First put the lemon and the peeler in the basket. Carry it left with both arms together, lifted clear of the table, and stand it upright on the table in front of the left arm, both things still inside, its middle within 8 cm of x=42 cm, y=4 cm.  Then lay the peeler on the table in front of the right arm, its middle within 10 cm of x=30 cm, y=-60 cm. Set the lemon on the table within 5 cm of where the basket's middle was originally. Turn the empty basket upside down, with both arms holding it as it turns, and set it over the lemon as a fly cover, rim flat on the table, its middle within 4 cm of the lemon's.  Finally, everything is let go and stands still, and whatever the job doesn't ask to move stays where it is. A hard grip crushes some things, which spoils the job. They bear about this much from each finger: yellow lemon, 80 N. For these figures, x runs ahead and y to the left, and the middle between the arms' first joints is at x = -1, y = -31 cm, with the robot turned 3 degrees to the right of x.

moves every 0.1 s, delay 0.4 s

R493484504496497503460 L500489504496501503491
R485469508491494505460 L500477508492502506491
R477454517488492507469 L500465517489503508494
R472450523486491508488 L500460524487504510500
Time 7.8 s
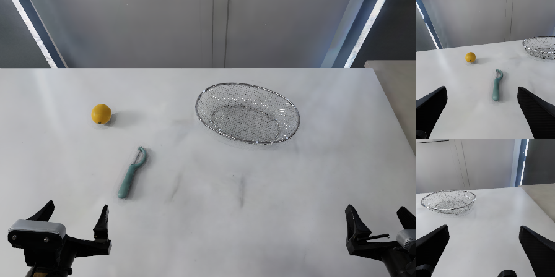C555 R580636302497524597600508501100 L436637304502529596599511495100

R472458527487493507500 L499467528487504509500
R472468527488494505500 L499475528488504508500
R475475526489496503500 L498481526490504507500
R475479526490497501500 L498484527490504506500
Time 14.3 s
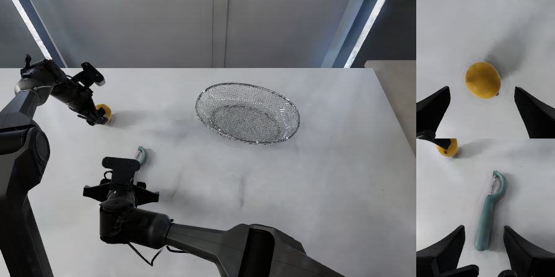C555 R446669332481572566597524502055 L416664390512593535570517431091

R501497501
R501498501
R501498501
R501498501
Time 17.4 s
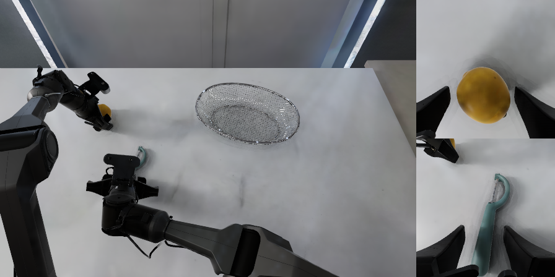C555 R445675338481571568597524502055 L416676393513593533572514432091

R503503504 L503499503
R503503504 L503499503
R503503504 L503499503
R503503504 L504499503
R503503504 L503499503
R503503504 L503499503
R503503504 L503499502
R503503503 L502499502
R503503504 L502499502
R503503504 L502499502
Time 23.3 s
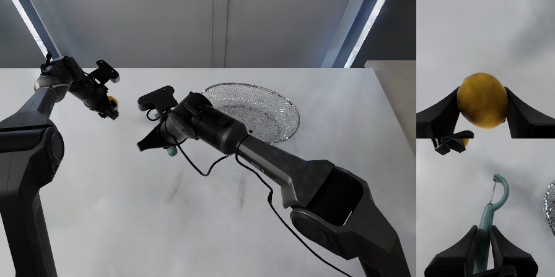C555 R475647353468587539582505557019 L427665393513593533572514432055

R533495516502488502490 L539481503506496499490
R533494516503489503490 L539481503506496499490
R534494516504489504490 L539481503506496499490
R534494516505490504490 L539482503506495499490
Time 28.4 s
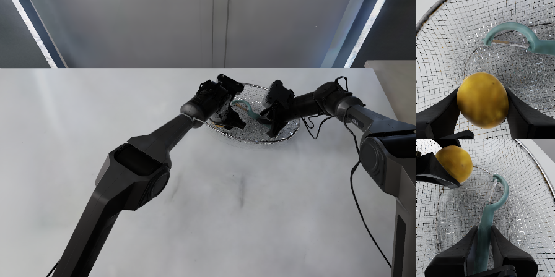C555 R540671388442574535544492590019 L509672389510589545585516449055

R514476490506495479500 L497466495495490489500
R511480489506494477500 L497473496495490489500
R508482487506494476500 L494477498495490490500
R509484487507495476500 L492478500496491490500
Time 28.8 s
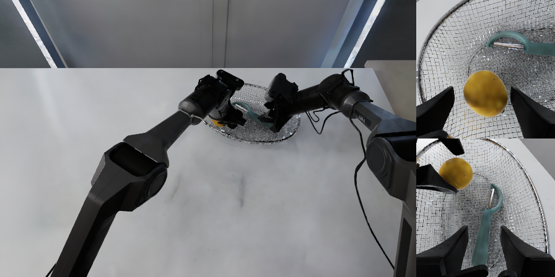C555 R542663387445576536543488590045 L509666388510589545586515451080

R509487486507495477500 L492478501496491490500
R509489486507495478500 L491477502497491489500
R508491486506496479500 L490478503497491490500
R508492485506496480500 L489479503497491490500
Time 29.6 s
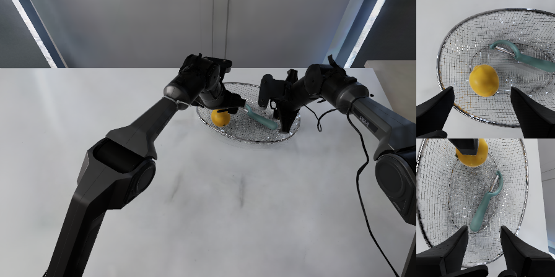C555 R546652380480589542517461590045 L507655385519591537595493468080

R504498484507496481500 L484491507497491491500
R503499484507496482500 L484493507497491491500
R503500484507496482500 L484495507497492491500
R503500484507496482500 L485496508497492491500
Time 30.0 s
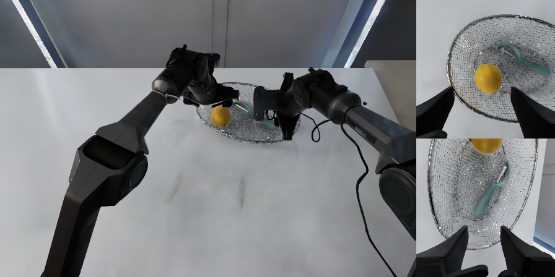C555 R547650374497588547504453588045 L503652385523591533596484478080

R503500484506496485500 L485497509498493492500
R503501484505497487500 L484497509499494494500
R503504479503499492500 L483501510500496496500
R504505478502500495500 L482503511501498497500
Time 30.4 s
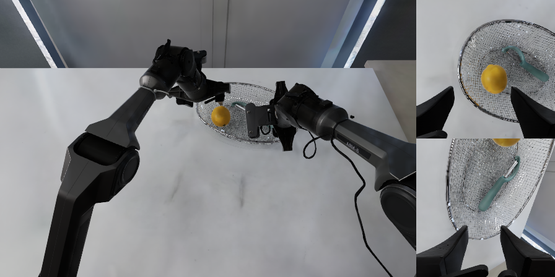C555 R547650369512584553489448585045 L498652387527591531596475488080

R504506479 L483504512502499498500
R503503486 L487503510
R503504490 L491505509
R502505492 L494506508
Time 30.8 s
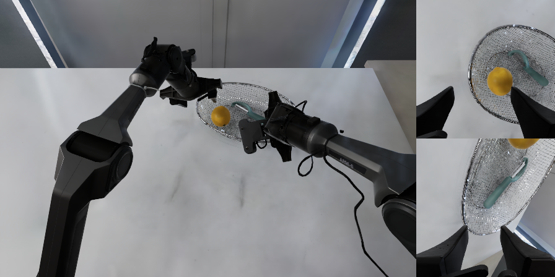C555 R546651363519580557480446582045 L494653388530591529595470495080

R502506493 L495507508
R502504495 L495505507
R502504498 L496505507
R502505500 L497505507
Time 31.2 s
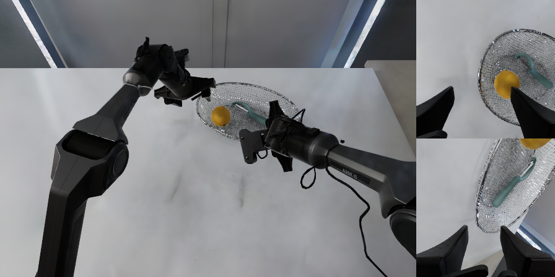C555 R547653358521580557480446582045 L490654390530591530595470495080

R502507501 L498506507
R502509501 L498506507
R503508501 L498504506
R503508500 L498501505
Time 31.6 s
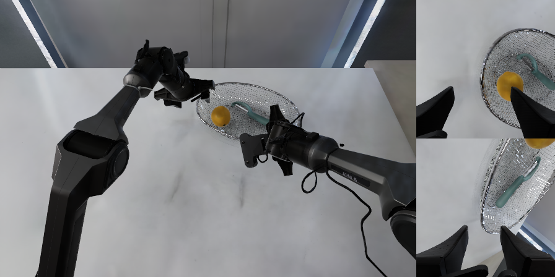C555 R547655357521579557481446582045 L490656391530591529595470495080

R503506499 L497499505
R504505499 L497499505
R504505499 L498499505
R504505499 L498498505
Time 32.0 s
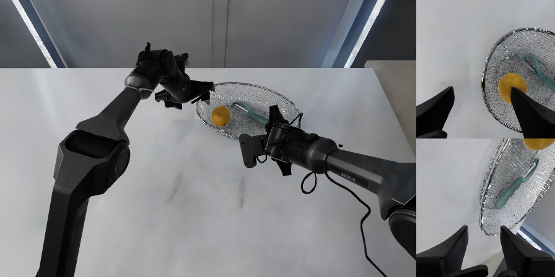C555 R547655358520579558481445581045 L490659391530591529595470495080

R504505499 L498498505
R504505499 L497498505
R504505499 L497498505
R503504499 L497498505
R502503499 L498498505
R502502500 L498498505
L498499504
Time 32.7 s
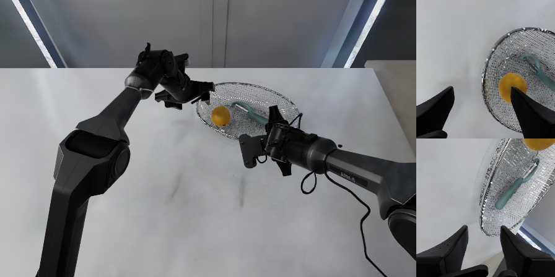C555 R547656358520579558480445581045 L490659391530591529595470495080

L497499504
L497499504
L497499504
L498499503
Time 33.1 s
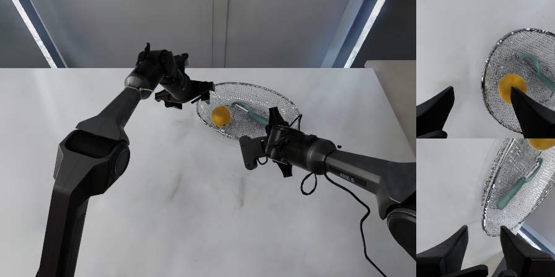C555 R547657358520579558479445581045 L490659391531590530595469495080

L498499503
L498499503
L498498503
L498498503
L498498503
L498498503
R501503503 L500502505501499499466
R502507506 L501506506501498499466
R503512510500499500500 L503512507501498499479
R504513512 L505514508
R503512513500498500500 L506513508
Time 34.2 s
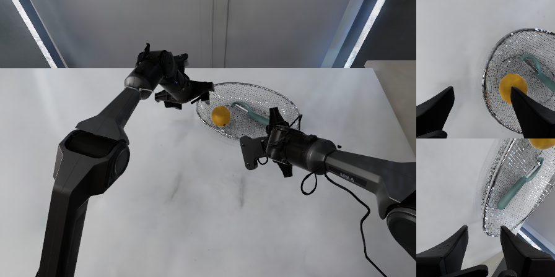C555 R547657358521579558479446581045 L490659392531590530595469495074

R502509511 L507511507
R501506510 L507507506
R499503510 L507505506502498499500
R499502510 L507504505
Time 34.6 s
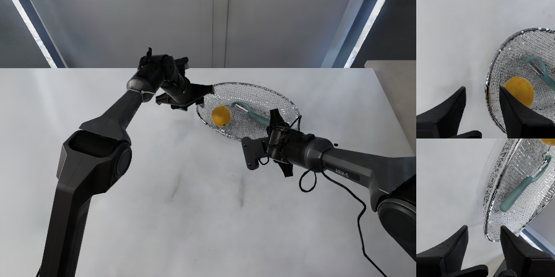C555 R549661360521579557478447582045 L490664393530590530595469496047

R499502510 L506504505
R499502510502499501500 L505504505
R499500509 L504503505
R498498506 L504500504
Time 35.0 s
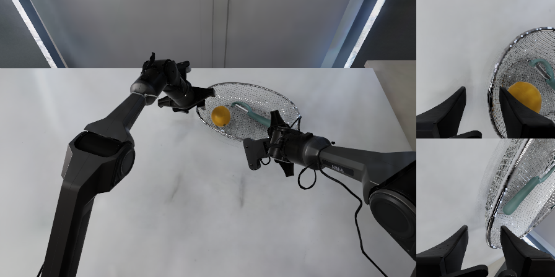C555 R551665362521580557477448582045 L491667394530590530595469497047

R498496505 L503498503
R497496504 L503497503
R498496504 L503496503
R497496504 L502497503
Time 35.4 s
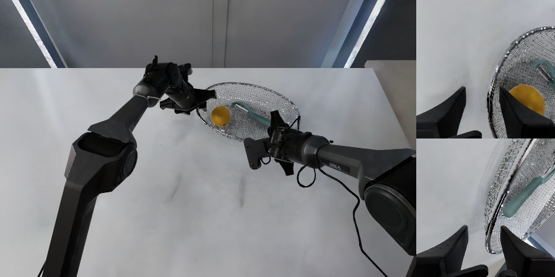C555 R551667364520579557477447582045 L492670394530590530595469498047

R497496504 L502497503
R497496503 L502497503
R498496503 L502497503
R498496503 L502497503
R497496503 L502497502
R498496503 L502497502
R498496503 L502497502
R498496503 L502498502
R498496503 L502497502
R498496503 L502497502
R498496503501500501460 L502497502501499500460
R498497502501500501460 L502498502501499500460
R499498501500500501470 L502497502501500500468
R499498501500500500490 L501499501501500500487
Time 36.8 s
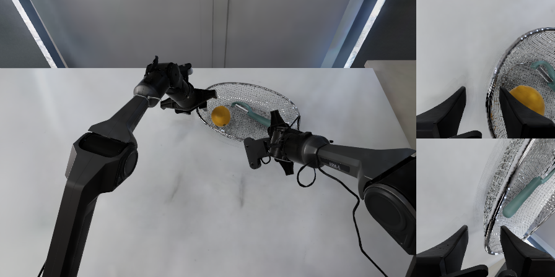C555 R551667364520579558477447581045 L492670395530590531595469498047

R499499500500500500493 L499501501501500500492
R499499500500500500493 L498501501501500500492
R498499500500500500493 L498501501501499501492
R494482498500499500493 L493484497501498501492
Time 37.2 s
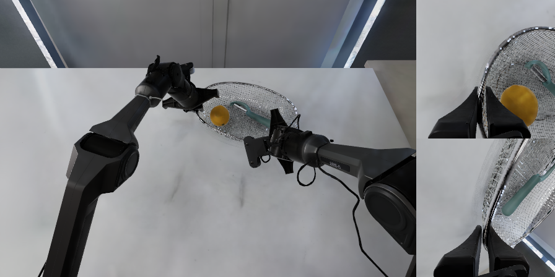C555 R551667365519579558477446581009 L493669395531590531595468497009

R489465497500498500493 L487468494501497501492
R474455492501496501493 L472459487500497501492
R461448489502495500493 L458455484501496501493
R461459491502490500493 L454466478501492501493
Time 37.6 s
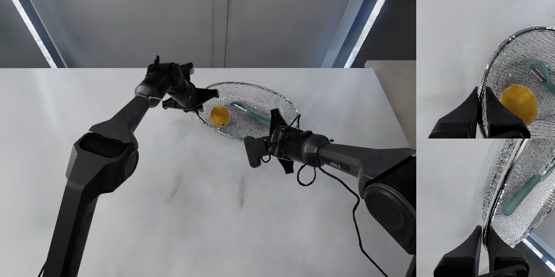C555 R551667365519579558477446581008 L493669395532590531595467498009

R467471495502486500493 L457479473501487501493
R477480499502483499493 L466489473501485500493
R476484500502483499493 L466493475502485500493
R471485499503485500493 L464493476502487500493
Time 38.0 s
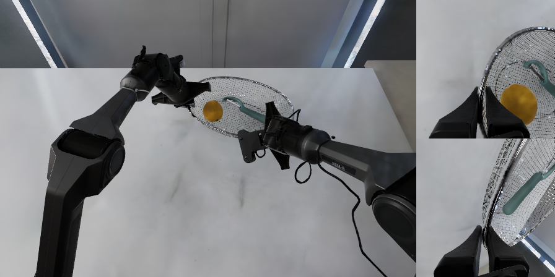C555 R546659363518580557477447582008 L488659391531590532595468500008

R467486497503486500493 L461493478502488501493
R465486497503486500493 L459494478502488501493
R463488497503486500493 L458495477502488501493
R462489497503486501493 L458496477502488501493
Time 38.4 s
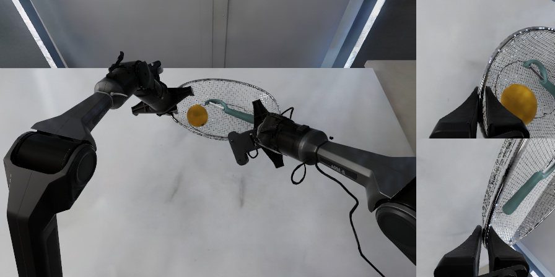C555 R537654362510581558465448578008 L475655380526590535593468515008

R462490497503486501493 L458497477502488501493
R461489497503485500493 L458497477502487501493
R461489498503485500493 L459497477502487501493
R460489497502485500493 L459497476502487501493
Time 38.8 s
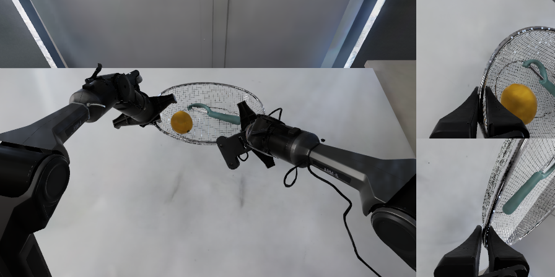C555 R529653361504581559457448574008 L465654372522590537591468524008

R459489497502485500493 L458497476502487501493
R459489496502485500493 L459497476502487501493
R458489496503485501493 L459497476502487501493
R458489496503485501493 L459496476502487501493
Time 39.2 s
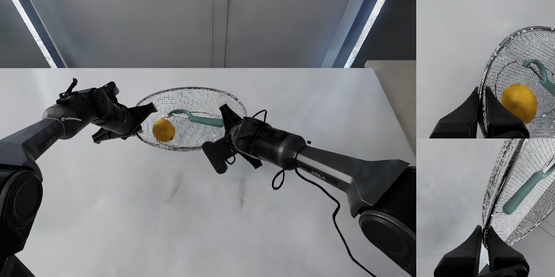C555 R517653360495580559448448567008 L452654362516590540587468537008

R458489496503485501493 L460496476502487501493
R456488496503485500493 L459496476502487501493
R455488496503485500493 L459497475502486501493
R456488496503485500493 L460497475502486501493
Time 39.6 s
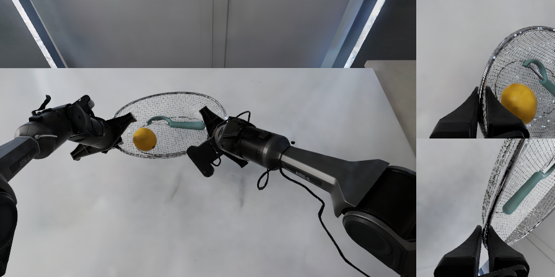C555 R505654359487581558439448560008 L441654353511590541582469548008

R456488495503484500493 L461498474502486501493
R455488495503484500493 L461498473502486501493
R467488496503487500493 L471497482502489501493
R469489500503485500493 L476498482502487501493
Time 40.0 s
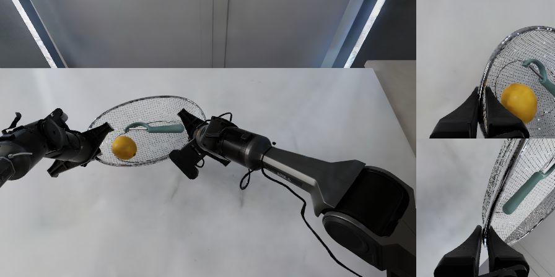C555 R492654358479580556433447551008 L429653344505590543576469558008

R469490503503482500493 L478500480502484501493
R469491503503483500493 L478501481502485501493
R473492500503487500493 L480501486502488501493
R473496496503491500493 L476505490503492501493
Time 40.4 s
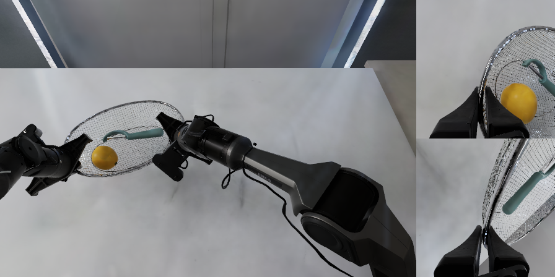C555 R481654357472581552427447543008 L419654335499591542568469567008

R470500493504493501493 L471510491503494502493
R472506492503494501493 L472515492503495502493
R477507493503495500493 L476517495502496502493
R481505496504495500493 L480515498503496502494
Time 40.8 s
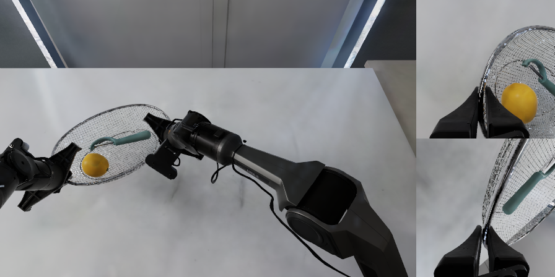C555 R473656359466581548422447533008 L415655329494591541559470575008

R486498498504496501493 L484508501503497502494
R488497499504496501493 L487507502503497502494
R490497500504496501493 L488506503503496502494
R490498499504495501493 L489507503503496502494
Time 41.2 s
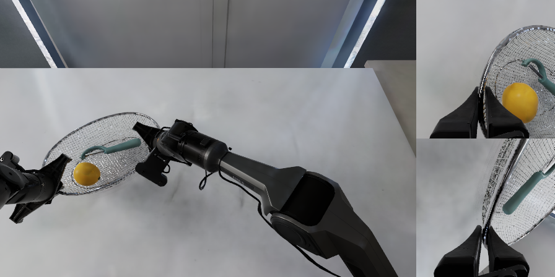C555 R466662356465581546421448531008 L409661325493591541557470576008

R490497499504495501493 L489506502502496502494
R490497499504496501493 L489506502502496502494
R490499498503496501493 L489507501502496502494
R490501497503496501493 L489510500501496502494
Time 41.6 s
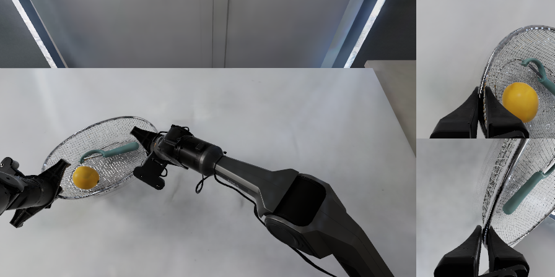C555 R464665356464581546420448531008 L407665324493591542557469576008

R491501496502496501493 L490508499501496501494
R492500495501496501493 L491506498500496501494
R493500494501497500493 L491506497499496501494
R493500494501497500493 L491505497499496501494
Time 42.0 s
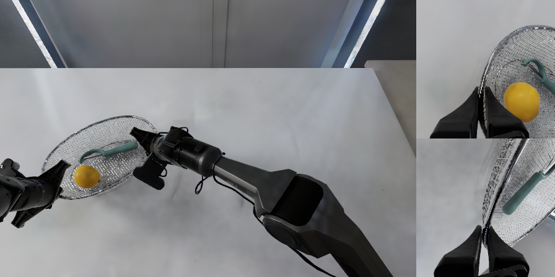C555 R463666357464580547420447529008 L407666325493590543557468576007

R493500494500497501493 L491505497499496501494
R493500494500497501493 L491505497499496501494
R493500494500497501493 L491505497499496501494
R492500494501497500493 L491505497499496501494
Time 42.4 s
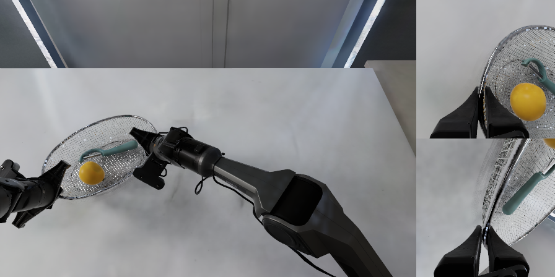C555 R463666358463580548420446528008 L407667325493589545557467576007

R493500494501497500493 L491505497499496501494
R493500494500497501493 L491505497499496502494
R493500494500497501493 L492504498499496501494
R493500494500497501493 L493503498500496501494
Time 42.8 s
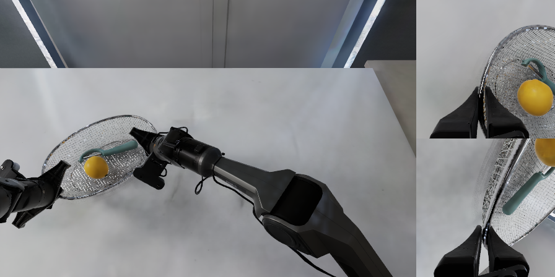C555 R463666358463580548420446528008 L407667325493589545557467576007

R493500494 L493503498500496501494
R493500494 L492503498500497502494
R493500494 L493503498500497502494
R494500494 L493503498500497502494
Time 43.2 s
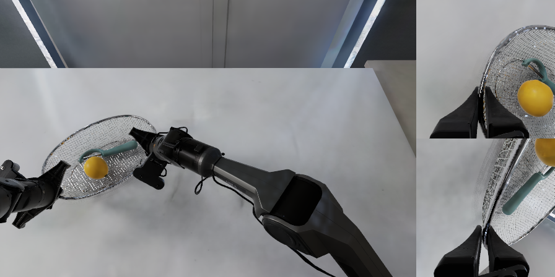C555 R463666358463579548420446527008 L406667325493589544556467576008

R494500494 L493503498500497502494
R494500494 L493503498499497502494
R494500494 L493503498499497502494
R495500495 L493502498500497501494
R495500495 L493502499
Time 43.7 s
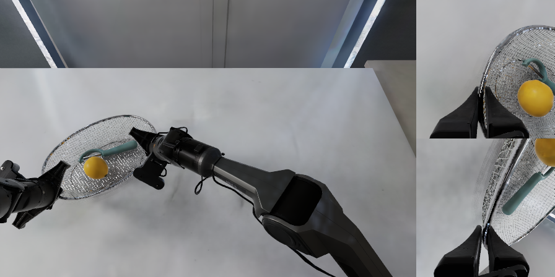C555 R463666358463579548420446527008 L406667325493589544556467576008

R496500495 L493502499
R496500495 L493502499
R496500495 L493502499
R495500495 L493502499500498502493
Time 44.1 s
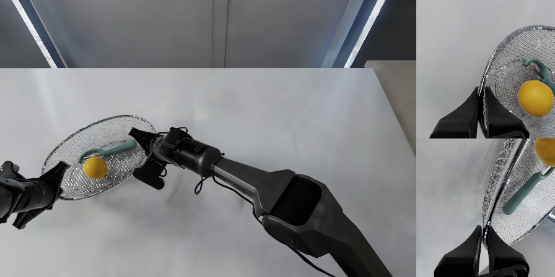C555 R463666358463579548420446526008 L406667325493590544555467577008

R495500495 L494502499500498502493
R496500496 L494501499500498502493
R497500496 L494501498500498502493
R497500496 L494502498500498502493
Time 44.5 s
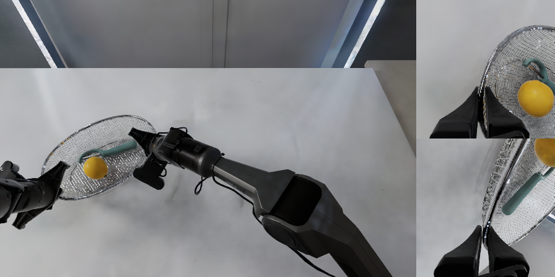C555 R462666358462579548420446526008 L406667325493589544555467577008

R497500496 L494502499500498502493
R497500496 L494501499500498502493
R497500496 L494501499
R497500496 L494502499500498502493
R497500496 L494501499500498502493
R497500496 L494501499
R498500496 L494502499
R498500496 L494502499
R498500496 L494501499
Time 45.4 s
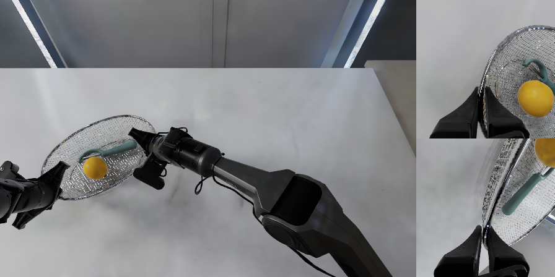C555 R462666358462579548420446526008 L406667325493589544555467577008

R498500496500499500539 L494501499500498502540
R498500497500499500539 L494502499500498502540
R499499498500500500528 L497500499500499501537
R502498501500502499508 L503499500500502500517
R504498504 L505500500499502500505
R505498505 L506499500
R505498505 L506499500
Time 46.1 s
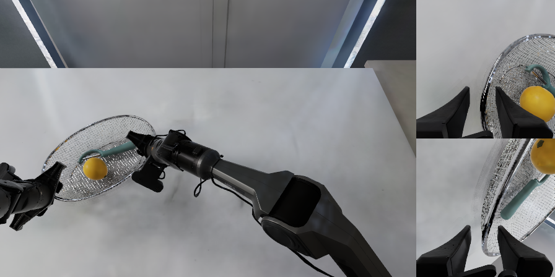C555 R460667356460579547419446523042 L403668325489589544553468579043

R505499505 L506499500500503500500
R515486498499503500500 L507489496500504499500
R525474492499504500500 L508479492500504499500
R536469492498510503500 L511472491499501498500
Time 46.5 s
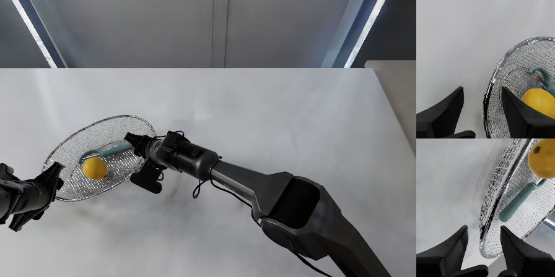C555 R460667355460579547419445522045 L402668324488589543551468580053

R540467497498516507500 L512470491497498498500
R536475503498516508500 L510474493497497498500
R540481507497518508500 L512476497496495497500
R545483509497519508500 L515477500496493496500
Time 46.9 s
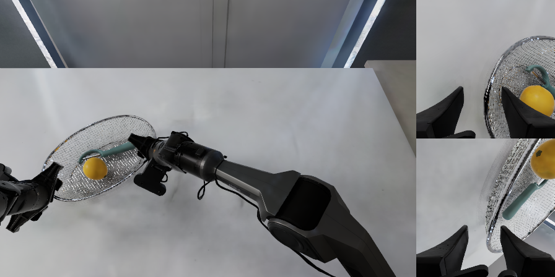C555 R464664352461580546419447524045 L403665323489589543551468580053

R540485509497517507500 L514480501496493496500
R541485510498518507500 L515483505495492496500
R543484509497519508500 L517484508495492496500
R537487508498516507500 L515487508496493497500
